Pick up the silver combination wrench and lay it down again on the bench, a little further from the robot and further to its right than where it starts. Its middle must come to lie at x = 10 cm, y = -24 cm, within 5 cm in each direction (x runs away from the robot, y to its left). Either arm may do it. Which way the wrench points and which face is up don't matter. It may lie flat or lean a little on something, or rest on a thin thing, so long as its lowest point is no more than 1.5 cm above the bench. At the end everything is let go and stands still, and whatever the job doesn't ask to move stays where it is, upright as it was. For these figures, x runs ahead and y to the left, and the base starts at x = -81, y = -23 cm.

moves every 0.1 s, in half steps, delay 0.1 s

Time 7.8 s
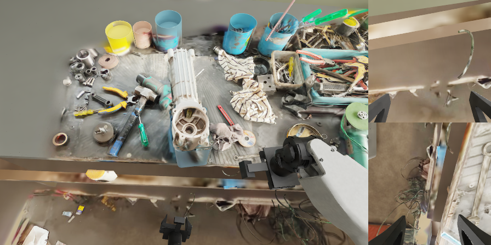C564 R560654285501600501490499600057e622614198 L490769262503563578598513485089e478738111 E500524

B519507500
B519507500
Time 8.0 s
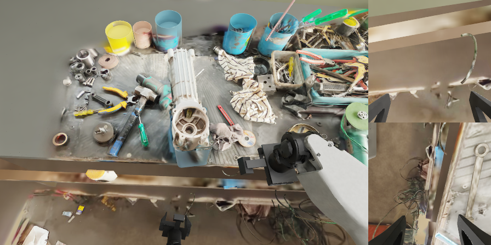C564 R559654287501600501490499600057e622614201 L489769264503563578598513485089e478738114 E500524

B519508500
B519508500
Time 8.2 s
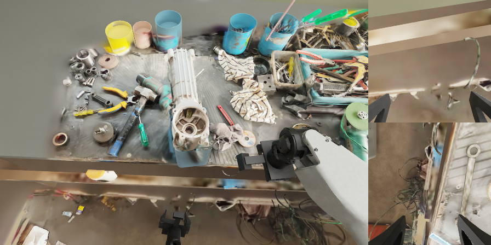C564 R558654290501600501490499600057e621614203 L489769267503563578598513485089e477738116 E500524

B519508500
B519508500
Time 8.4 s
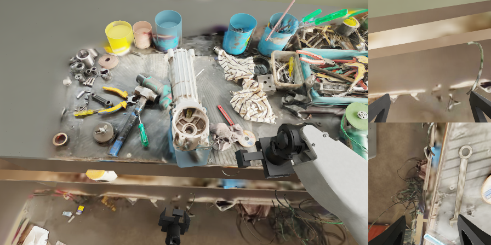C564 R558654292501600501490499600057e621614205 L488769269503563578598513485089e477738119 E500524

B519508500
B514506500
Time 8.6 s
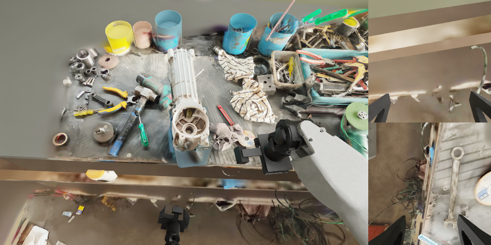C564 R557654294501600501490499600057e620614208 L488769271503563578598513485089e476738121 E500524

B509504500
B505503500
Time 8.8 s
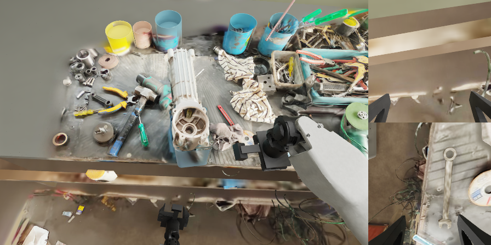C564 R557654296501600501490499600057e620614210 L487769273503563578598513485089e476738123 E500524

hold
hold
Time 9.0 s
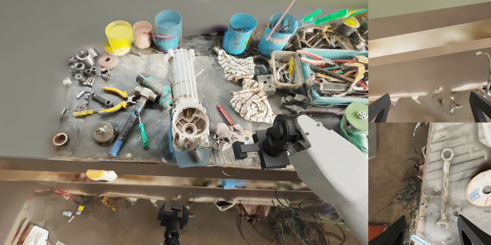C564 R557654297501600501490499600057e620614210 L487769274503563578598513485089e475738123 E500524

hold
hold
R500516514498500500477
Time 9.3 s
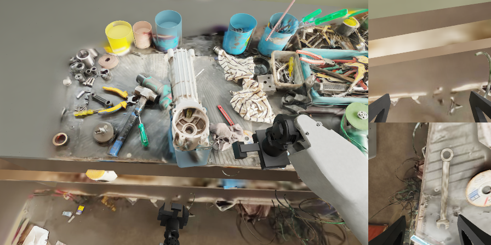C564 R557654297501600501490499600057e619614210 L487769274503563578598513485089e475738124 E500524

R497532529498500502477
R495544527498500502489
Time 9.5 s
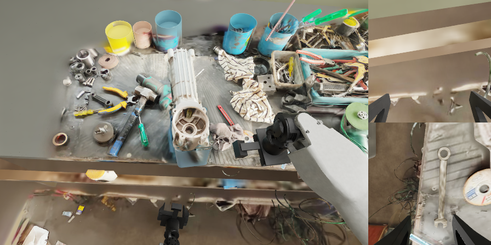C564 R557654299501600501490499599039e618615211 L487769274503563578598513485089e475738124 E500524

R494558517
R497548506
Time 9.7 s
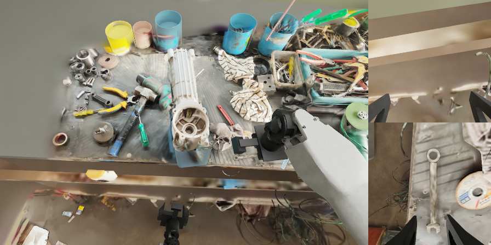C564 R556657301500600500490499599033e616617212 L487769274503563578598513485089e475738124 E500524

R498534502
R500518500
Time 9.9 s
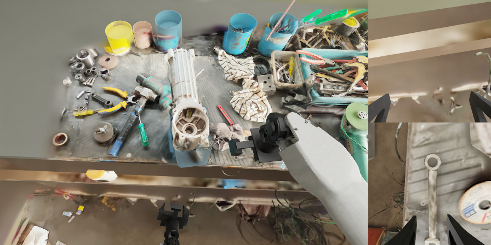C564 R556663302500600499489501599033e615620212 L487769274503563578598513485089e475738124 E500524

R502514502
R502510502
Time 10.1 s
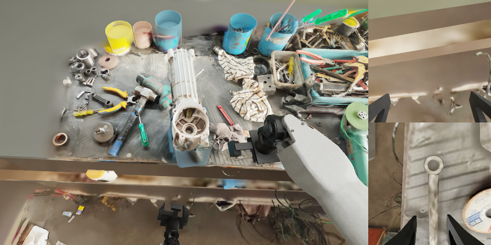C564 R556666302500600498490502599033e615621212 L487769274503563578598513485089e475738124 E500524

R502512500
R502510500
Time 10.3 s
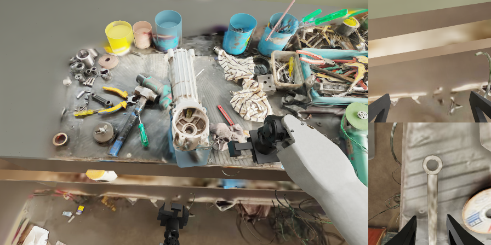C564 R556666302500600499489501599033e615621212 L487769274503563578598513485089e475738124 E500524

R500508500
R500506502502500500466
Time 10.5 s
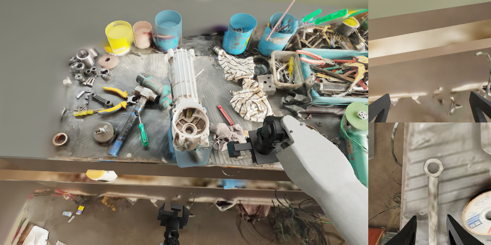C564 R556666302500600499489501599033e615621212 L487769274503563578598513485089e475738124 E500524

R500504500500500500466
R502504500500500500480
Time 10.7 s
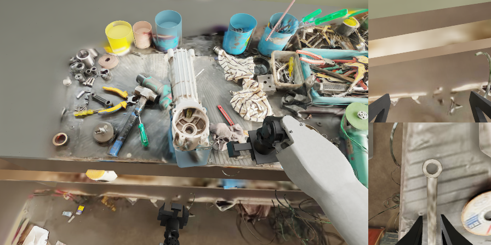C564 R555666302500600500489500599019e615621212 L487769274503563578598513485089e475738124 E500524

R502502500500500500483
R502502500500500500483
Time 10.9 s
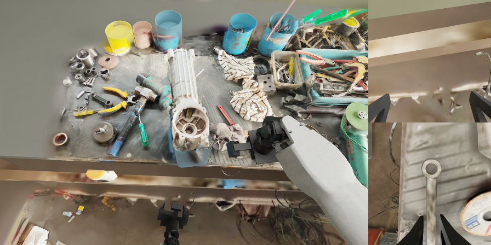C564 R555666302500600500489500599018e615621212 L487769274503563578598513485089e475738124 E500524

R502502500500500500483
R502488500
R502474500
R502450502
R502434500
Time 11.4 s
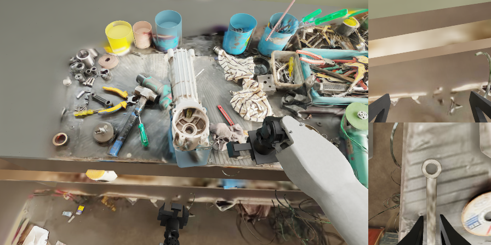C564 R556666302500600499489501599018e615621212 L487769274503563578598513485089e475738124 E500524

R501444506
R497466504
